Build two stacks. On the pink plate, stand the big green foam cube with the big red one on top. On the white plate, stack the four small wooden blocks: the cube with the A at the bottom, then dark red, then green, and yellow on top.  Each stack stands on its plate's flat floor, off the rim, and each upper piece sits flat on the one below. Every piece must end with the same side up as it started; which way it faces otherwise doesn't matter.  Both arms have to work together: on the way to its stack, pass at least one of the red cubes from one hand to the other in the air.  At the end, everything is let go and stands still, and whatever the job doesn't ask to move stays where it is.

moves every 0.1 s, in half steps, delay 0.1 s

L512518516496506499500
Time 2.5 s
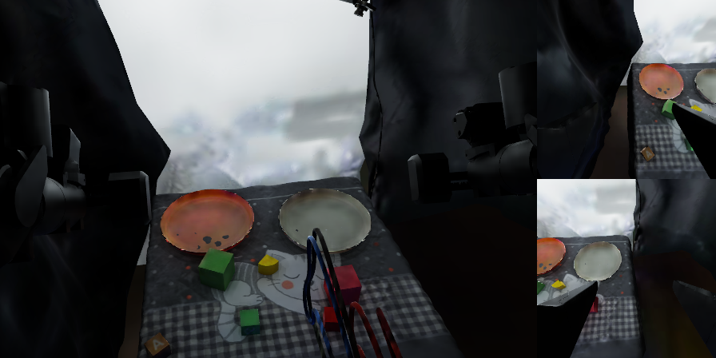C538 R569592368493568573599499510086 L443590353488565575599501514086

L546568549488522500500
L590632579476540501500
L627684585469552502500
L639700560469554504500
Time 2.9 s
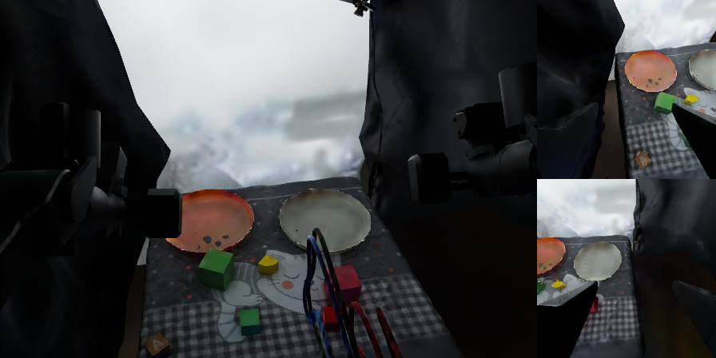C538 R569592368493568573599499510086 L454608363501573568600502496086

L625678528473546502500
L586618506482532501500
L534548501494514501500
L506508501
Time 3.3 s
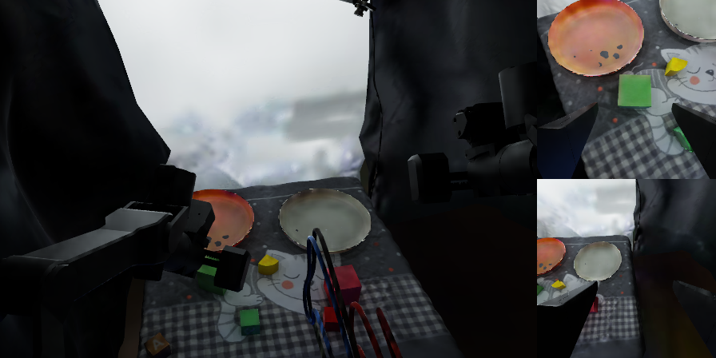C538 R569592368493568573599499510086 L476639368518583552595500467086

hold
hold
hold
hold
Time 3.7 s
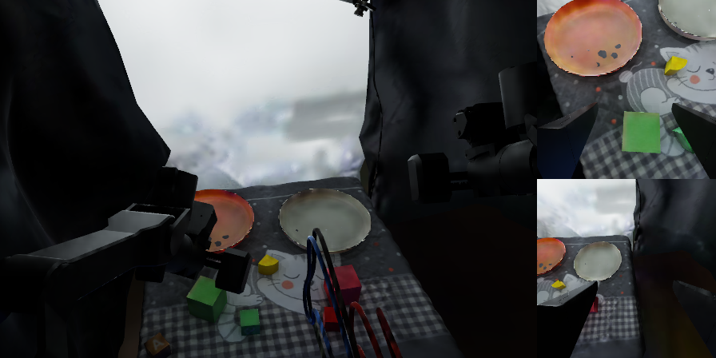C538 R569592368493568573599499510086 L476639368518583553595500468086

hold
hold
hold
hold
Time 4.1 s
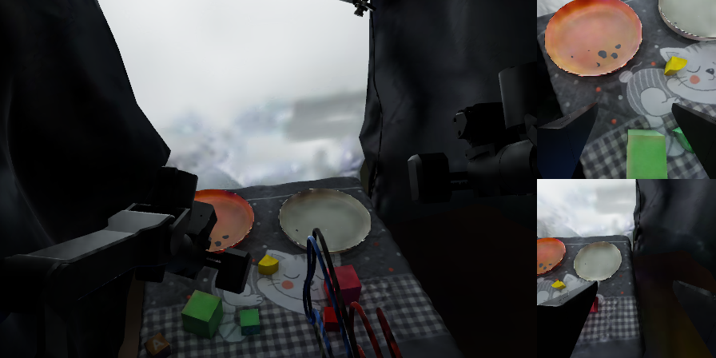C538 R569592368493568573599499510086 L476639368518583553595500468086

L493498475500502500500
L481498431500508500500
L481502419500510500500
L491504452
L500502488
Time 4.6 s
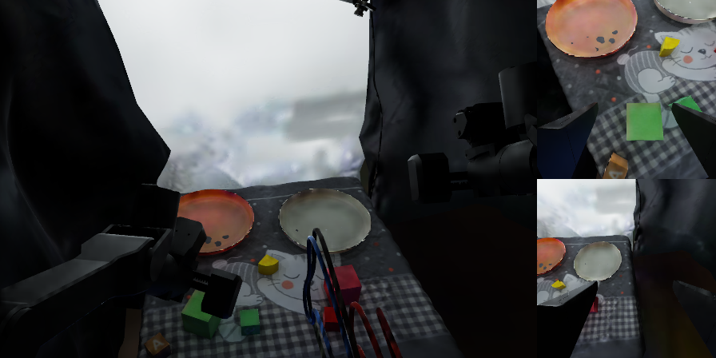C538 R569592368493568573599499510086 L473639357520583552593501464086

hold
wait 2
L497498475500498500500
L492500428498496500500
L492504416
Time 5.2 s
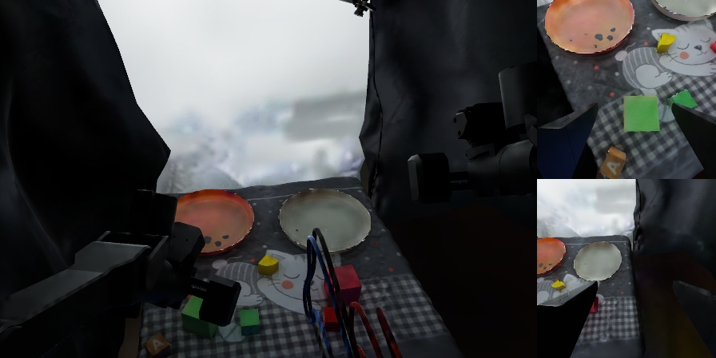C538 R569592368493568573599499510086 L473638351520583553593500464086

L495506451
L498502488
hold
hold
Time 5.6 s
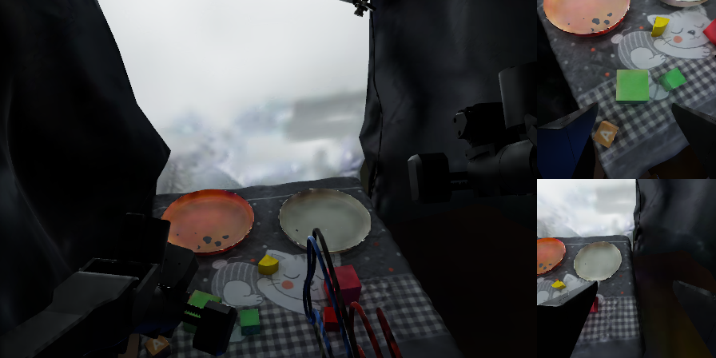C538 R569592368493568573599499510086 L472639344520583552593500465086

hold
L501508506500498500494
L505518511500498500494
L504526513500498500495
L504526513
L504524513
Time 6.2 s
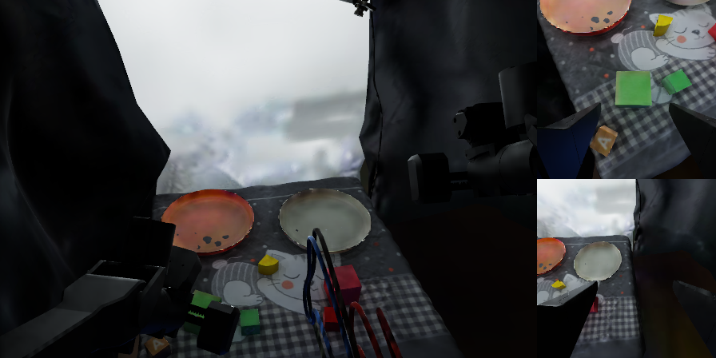C538 R569592368493568573599499510086 L473642347519583553594500465075

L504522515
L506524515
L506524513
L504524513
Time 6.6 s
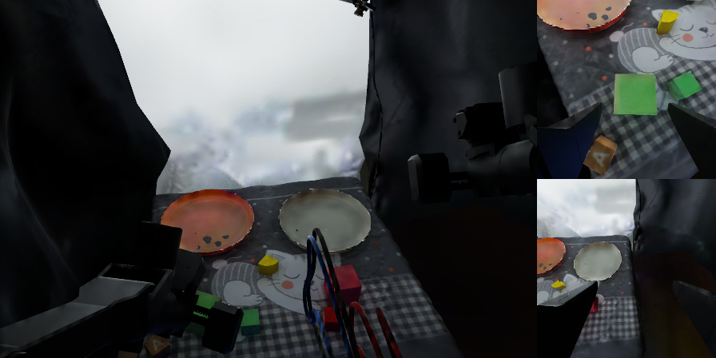C538 R569592368493568573599499510086 L474646349519583553594500465077

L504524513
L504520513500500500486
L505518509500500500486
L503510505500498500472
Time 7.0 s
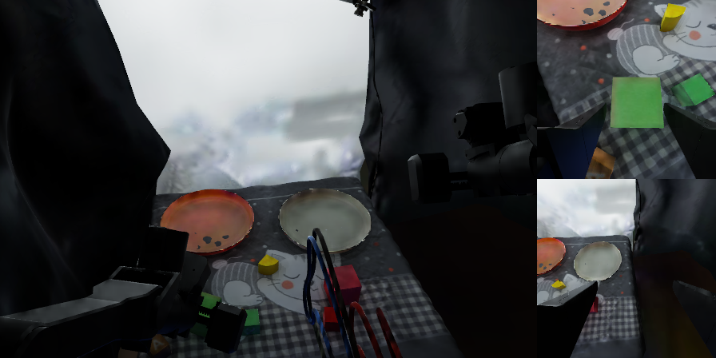C538 R569592368493568573599499510086 L475651352519583553594500465059

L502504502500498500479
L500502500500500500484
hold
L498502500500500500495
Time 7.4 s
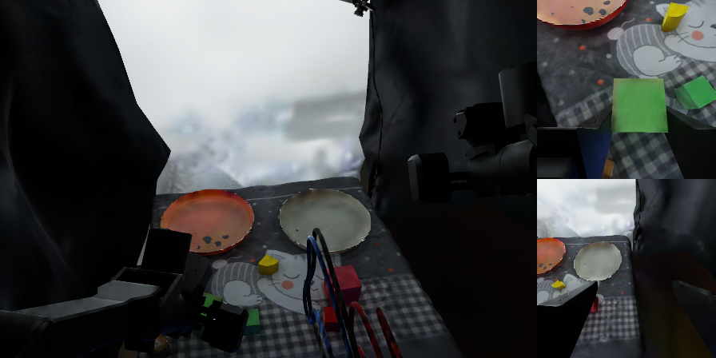C538 R569592368493568573599499510086 L475651352519583553594500466043

L500500500500500500495
L500478500500500500505
L500456498
L497436518500498500500
L497430536500496500500
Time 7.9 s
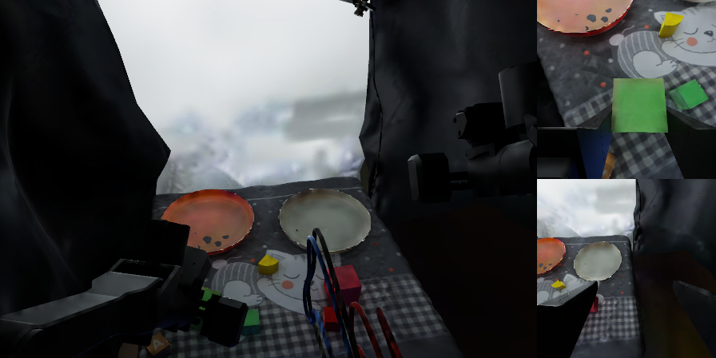C538 R569592368493568573599499510086 L475646353519583553594500466043

L494434560500490500500
L492448572500488500500
L492456572500488500500
L493458566500490498500
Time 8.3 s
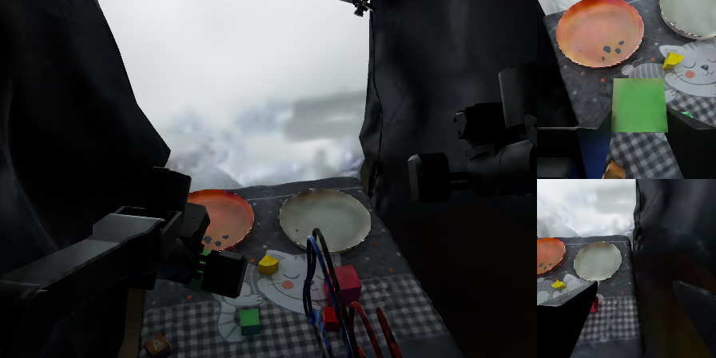C538 R569592368493568573599499510086 L474634365515583554596501472043

L495476538
L498492512
hold
hold
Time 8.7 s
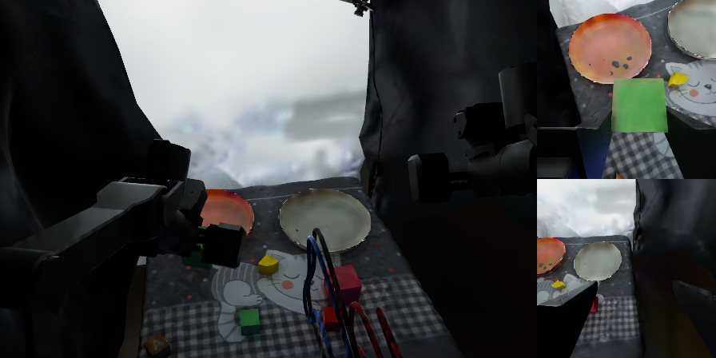C538 R569592368493568573599499510086 L473631371514583554597500475043

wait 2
L501500510
L500502532500498502500
L496504560500494500500
L492512584500490500500
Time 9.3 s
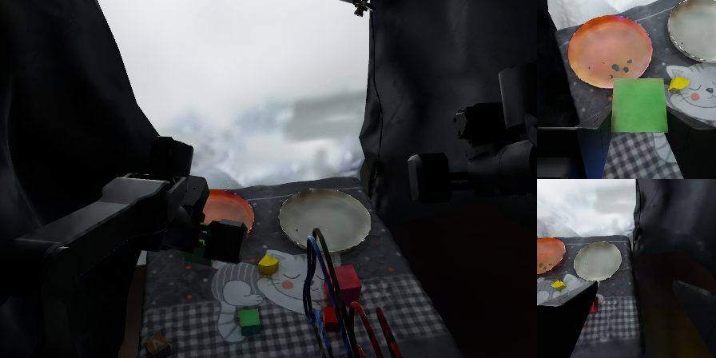C538 R569592368493568573599499510086 L473631377513583554597500476043

L490520598500488500500
L492528602502486500500
L490536598500488500500
L488538585500490500500
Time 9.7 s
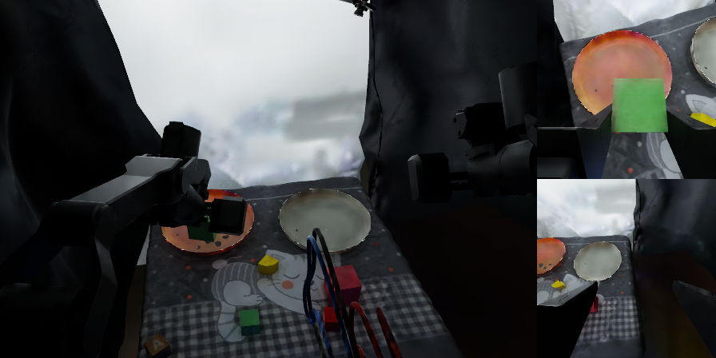C538 R569592368493568573599499510086 L471638397508583555599500485043

L489532565500492500500
L492524539500494500500
L496508516
hold
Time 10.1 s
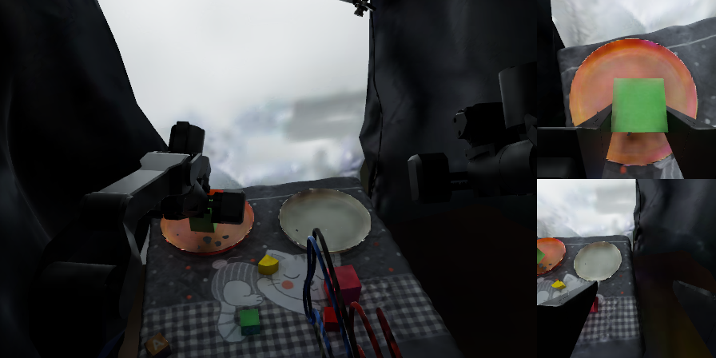C538 R569592368493568573599499510086 L470643405506583555599500489043

hold
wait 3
R483520504496498501500
R443572506485496504500
R397636498473492504500
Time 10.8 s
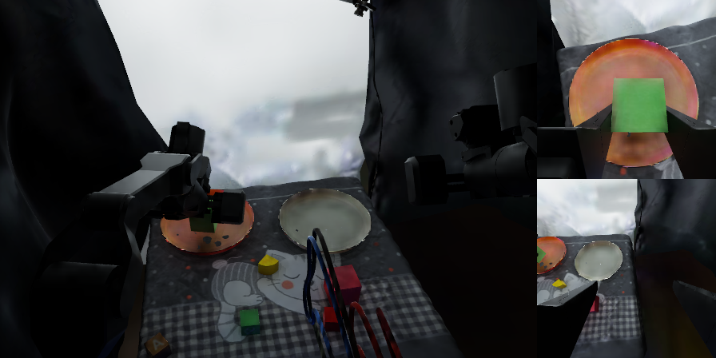C538 R566596368492569572599500511086 L470643405506583555599500489043

R370676476467492501500
R370682447468492496500
R396654435475492492500
R439600449487496494500
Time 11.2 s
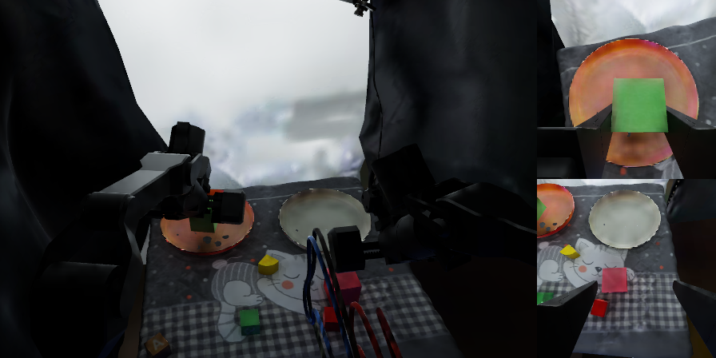C538 R542628361489583555599502517086 L470643405506583555599500489043

R477542477
R497506495
hold
hold
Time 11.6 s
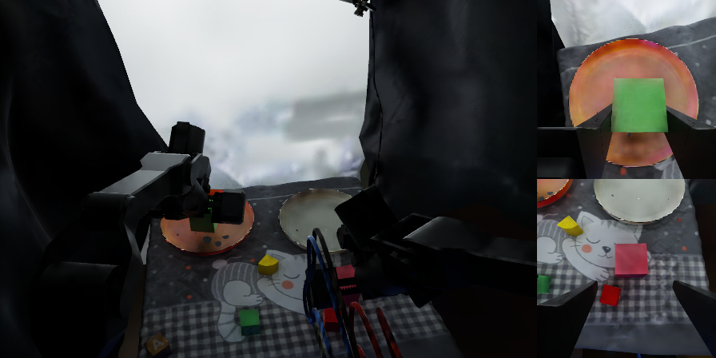C538 R537637356490585552599500517086 L470643405506583555599500489043

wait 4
R497508508500498500493 L501508506
R494516513500498500493 L502518512
R494522515 L502522514
R494524513 L500524514
R496524514 L499518510
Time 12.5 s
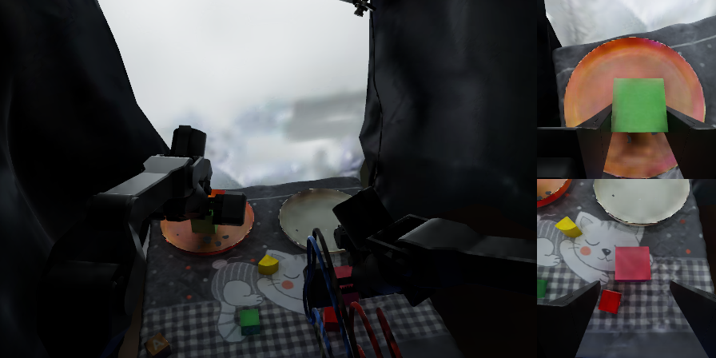C538 R537640359490585552598500518080 L470646407506583555599500489043

R496522514 L499518506502500500500
R498524514 L500516502
R498524514 L500516502
R498522514 L500510500500500500528
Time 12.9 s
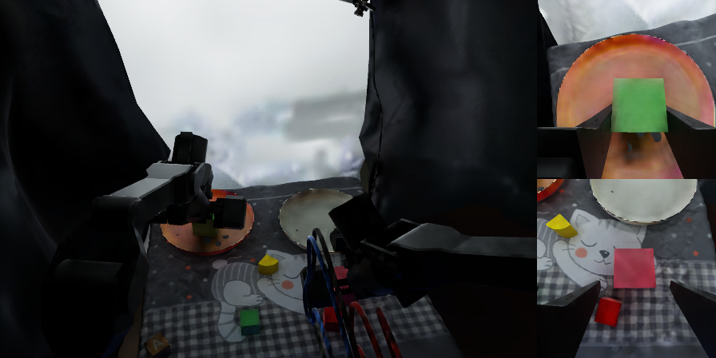C538 R536644361490585552598500518080 L470650408506583556599500489043

R496522512 L500504500500500500528
R499522510500498500483 L500500500500500500518
R497518510500498500483
R499510506498500500471 L499492496
